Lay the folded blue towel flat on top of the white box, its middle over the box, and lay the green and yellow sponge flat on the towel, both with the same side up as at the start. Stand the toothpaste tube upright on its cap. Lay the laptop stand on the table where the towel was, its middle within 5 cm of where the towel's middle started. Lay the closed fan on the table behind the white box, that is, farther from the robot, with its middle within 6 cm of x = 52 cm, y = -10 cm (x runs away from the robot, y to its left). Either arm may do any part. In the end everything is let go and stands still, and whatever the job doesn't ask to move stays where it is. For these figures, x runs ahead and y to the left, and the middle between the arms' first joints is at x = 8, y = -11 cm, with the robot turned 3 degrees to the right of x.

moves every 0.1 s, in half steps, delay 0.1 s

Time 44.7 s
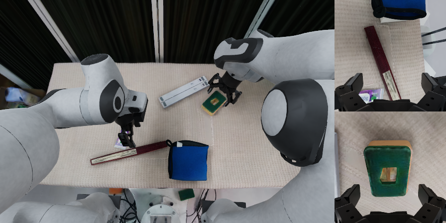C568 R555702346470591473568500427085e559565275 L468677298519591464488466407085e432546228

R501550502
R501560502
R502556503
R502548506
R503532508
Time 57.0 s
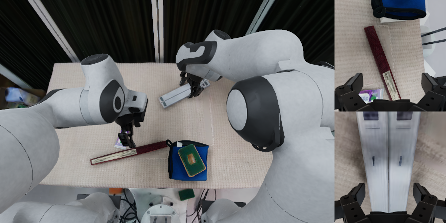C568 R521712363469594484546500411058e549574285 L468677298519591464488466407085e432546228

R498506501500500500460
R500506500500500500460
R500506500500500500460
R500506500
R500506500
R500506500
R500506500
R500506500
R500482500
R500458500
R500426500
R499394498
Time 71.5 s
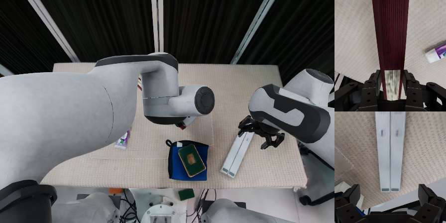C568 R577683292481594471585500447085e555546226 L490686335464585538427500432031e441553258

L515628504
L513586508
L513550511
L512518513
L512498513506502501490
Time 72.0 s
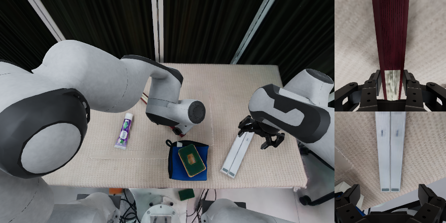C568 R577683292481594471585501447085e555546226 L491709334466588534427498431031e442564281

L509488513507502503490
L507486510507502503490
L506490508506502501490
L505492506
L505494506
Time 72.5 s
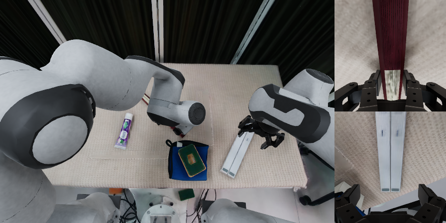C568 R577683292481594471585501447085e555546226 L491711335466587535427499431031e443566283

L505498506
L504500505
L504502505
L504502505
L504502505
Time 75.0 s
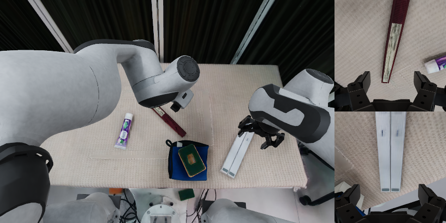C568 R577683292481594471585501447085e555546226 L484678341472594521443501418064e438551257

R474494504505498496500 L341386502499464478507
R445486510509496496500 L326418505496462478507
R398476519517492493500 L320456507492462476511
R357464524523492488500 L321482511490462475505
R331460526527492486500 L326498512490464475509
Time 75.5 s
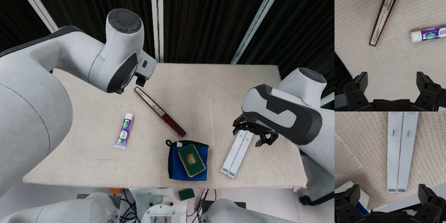C568 R567682296483595476587503450085e553546222 L451658348483598511468505405075e436547236

R320460524530492483500 L333502515491464474505
R320468521531492485500 L347508517490466473509
R326476522531492485500 L359510523490468473505
R332486523529492486495 L382514528494480477500
R331492526528494487495 L403516530498488484500
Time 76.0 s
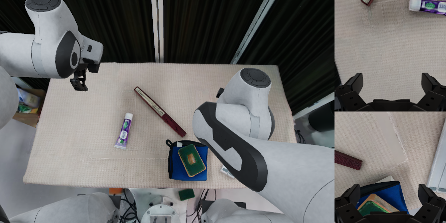C568 R533677303493600494591503458085e548547211 L418660351493600502491501400085e430547242

R329496527529494489492 L419518529499496488500
R326500529527494490500 L428520527501500492500
R321504536525492490495 L433518526504502492500
R320506541522490489500 L433516526505502494500
R316514546522490489500 L452506520506502495500
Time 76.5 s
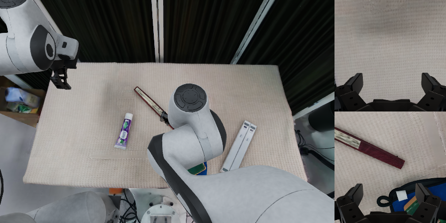C568 R502675307501599514594504465075e543547214 L402666355497600499494499400085e424548251

R316524549522490489500 L473498514506502495500
R333540549519492492500 L493490510506504498500
R370542542513496498500 L501486509506504498500
R376550540510496500500 L505484506507504500500
R410542536507498503500 L504484505506504498500
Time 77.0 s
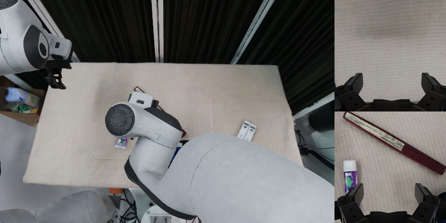C568 R476679312507595529596501473075e537548232 L398668356498600499494499400085e422549254

R398560537510498497500 L504486502506502498500
R380576539517496493500 L504488499
R384582534519498492500 L505488496
R393588530515498494500 L503490493
R428584527509500496500 L501494492
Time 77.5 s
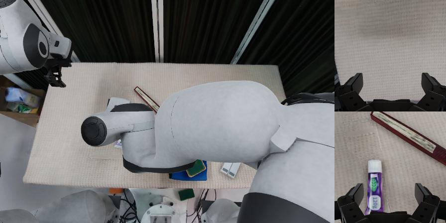C568 R456690316508592538598501478075e534556258 L399666358498600501492501400085e422549253

R459572532508502497500 L501498492
R482546533509504499500 L503504490
R492524533510504497500 L503506490
R496508528512504499500 L503504493
R494498522512504499500
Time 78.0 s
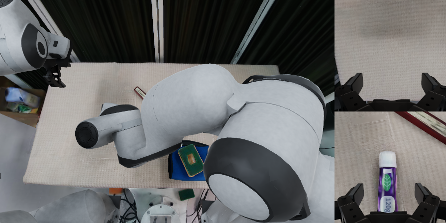C568 R452700317508593537598500478075e529564269 L399666356499600501493501400085e423549252

R492498520512504499500
R494498519512502499500
R495500516509502499500
R498502511
R499504506
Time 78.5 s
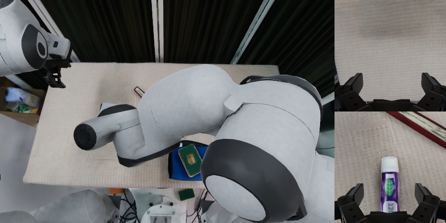C568 R451699319509591541597500477075e528564269 L399666356498600501493501400085e423549252

R500504503
R501506502
R500504500
hold
hold
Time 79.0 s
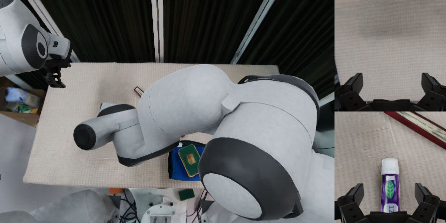C568 R451700320509591541597500477075e528565270 L399665356498600502493502400085e423549252

hold
hold
R502520499
R503540498500502500500
R503558498
R500570497
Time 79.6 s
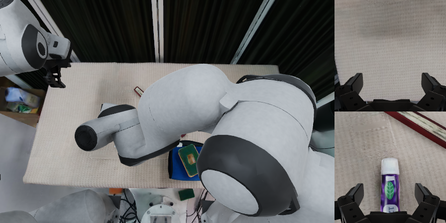C568 R451702320509590542597501477075e527566271 L399665356498600502493502400085e423549252

R496560498
R494546499
R493526500
R492508503
R494498502
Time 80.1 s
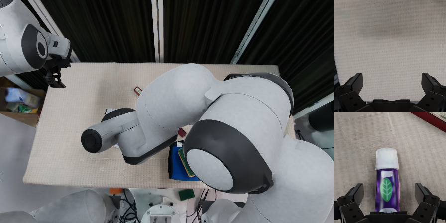C568 R452712319510591540597500476075e525571276 L399665356498600502493502400085e423549252

R497494502
R498496501
hold
R498496501501500502460
R500496500501500502460
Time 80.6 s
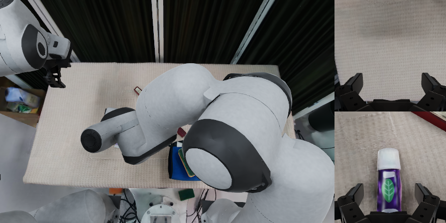C568 R451712320510591541597500476075e524572276 L399665356498600502493502400085e423549252

R500498500500500500460
R500502500500500500460
R500500500500500500460
R500500500500500500465
R500500500500500500466
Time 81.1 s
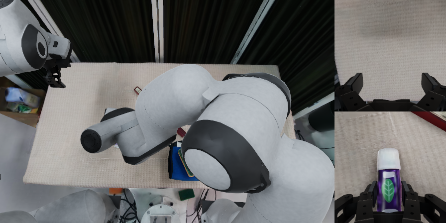C568 R451712320510591541597500476034e524572276 L399665356498600502493502400085e423549252

R500500500500500500466
R500478500
R499454498
R499438496488500504490
R501426492473500507490
R505426486447498511490
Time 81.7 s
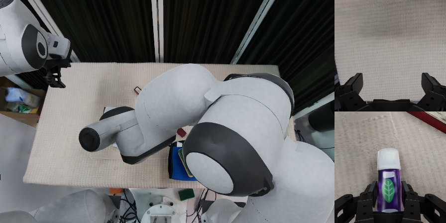C568 R450708320509592538597501475034e527570276 L399665356498600502493502400085e423549252

R512432486425498515490
R515442487412498519490
R511450487406498524490
R500460480403498526490
R481468470398500529490
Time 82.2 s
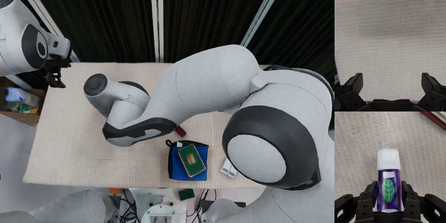C568 R454697319503600496596496474034e539569278 L399665356498600502493502400085e423549252

R469478461395500532490
R461480457393500536490
R458484452391502537490
R458482452390502540490
R461482459399504538490
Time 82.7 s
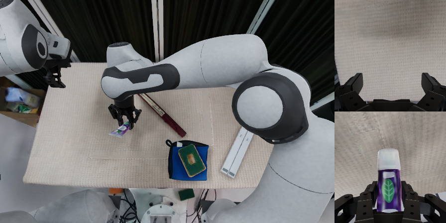C568 R454695311492575435596489475034e548589295 L399665356498600502493502400085e423549252

R463482470407504538490
R467492482435504532490
R467498489457502526490
R471494494476502522490
R474482499486500518490
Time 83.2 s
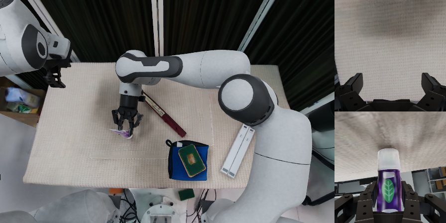C568 R452701306483545412596489476034e549611304 L399665356498600502493502400085e423549252

R480482502492500516490
R481486504495500516490
R482486503495500516490
R485486503495500516490
R485486503495500516490
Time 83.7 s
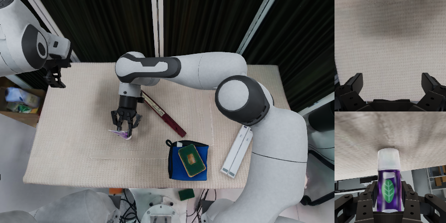C568 R452701306484544412597489477034e548613304 L399666356498600502493502400085e423549252

R485486503493500515490
R485486503493500515490
R485486503493502515490
R490492503495502511490
R494496502495502506490
R498500501
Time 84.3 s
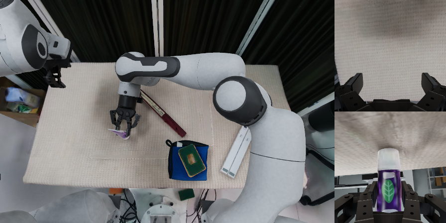C568 R450701307481542411597495477034e547614304 L399666356498600502493502400085e423549252

R500504500
hold
hold
hold
hold
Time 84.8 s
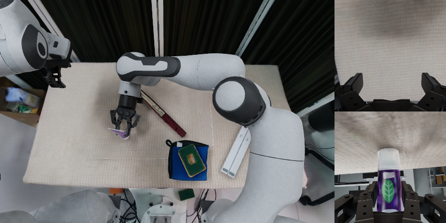C568 R450701307480540411597495476034e547615304 L399666356498600502493502400085e423549252

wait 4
R500504500500500500539
R500502500500500500539
R500502500500500500539
R500502500500500500532
R498496501502500499520
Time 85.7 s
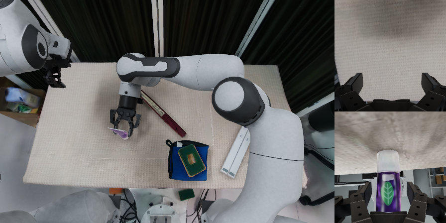C568 R450702306480540410597495477058e547616304 L399666356498600502493502400085e423549252

R500492503503500500508
R504480526
R511470549
R518454569
R522440578
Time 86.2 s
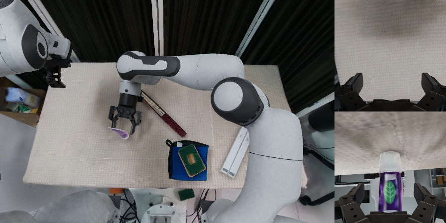C568 R450701310479541411597496476072e546616304 L399666356498600502493502400085e423549252

R518422569
R513408555
R507390534499498498507
R506378518499498496507
R506384505500498493513
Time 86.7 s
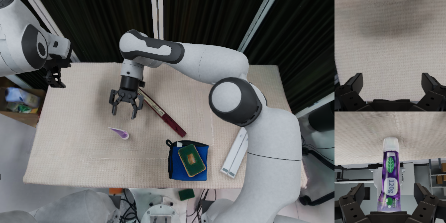C568 R452685323478540411597499476079e545614304 L399666356498600502493502400085e423549252

R509392499500498493506
R511428495499498491506
R514458492499500491500
R513480491497500492500
R512490489495502494500
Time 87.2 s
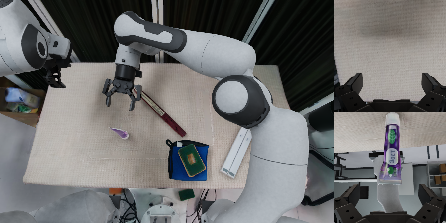C568 R452672324479542412597499477085e544607302 L399666356498600502493502400085e423549252

R512492489494502492500
R512492489494502492500
R512494489495500494500
R511496492
R508496494
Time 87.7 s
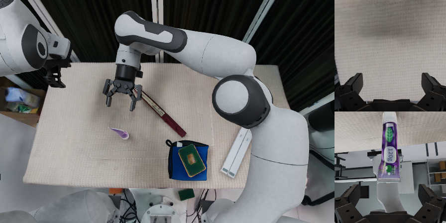C568 R452672323480540411597496477085e544607302 L399666356498600502493502400085e423549252

R505496496
R502496499
R500496500
R500496500
R500496500
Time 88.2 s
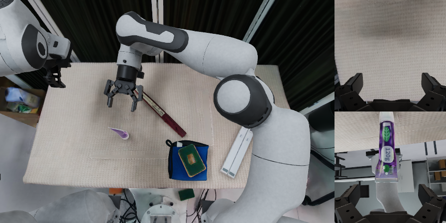C568 R453672322480540410597495477085e545607302 L399666356498600502493502400085e423549252

hold
hold
hold
hold
hold
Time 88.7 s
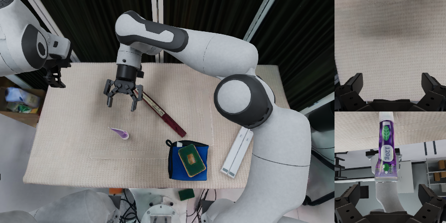C568 R453671322481540411597495477085e545606302 L399666356498600502493502400085e423549252

hold
hold
hold
hold
hold
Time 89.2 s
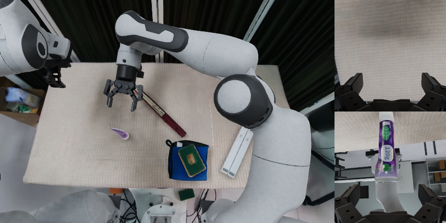C568 R453671322481540411597495477085e545606302 L399666356498600502493502400085e423549252

hold
hold
hold
hold
hold
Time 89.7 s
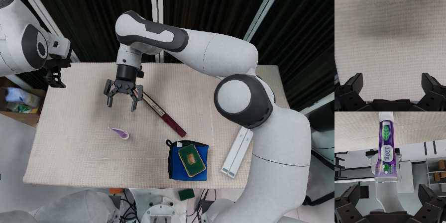C568 R453671322481540411597495477085e545606302 L399666356498600502493502400085e423549252

done
